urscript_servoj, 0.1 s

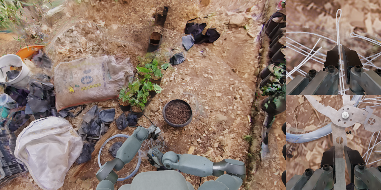R joints -37 48 -52 106 62 -38 21, 271 -2 120, 18 42 -89, 75 -64 -15, 15. L joints 38 -83 17 -57 6 34 36, 467 -101 55, 17 -48 -86, -91 -41 5, 7. Camera 62 34 1529, 48 -2 -88, -7 -100 -2
servoj([-0.6383, 0.8300, -0.9129, 1.8485, 1.0736, -0.6618, 0.3593]) # right
rq_move(218) # right
servoj([0.6578, -1.4569, 0.2969, -0.9945, 0.1003, 0.5903, 0.6219]) # left
rq_move(239) # left

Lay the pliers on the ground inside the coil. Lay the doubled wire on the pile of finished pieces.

servoj([-0.5107, 0.9188, -1.0317, 1.7648, 1.0147, -0.6786, 0.2307]) # right
rq_move(255) # right
servoj([0.6478, -1.4485, 0.3249, -0.9829, 0.0541, 0.5890, 0.5965]) # left
rq_move(205) # left
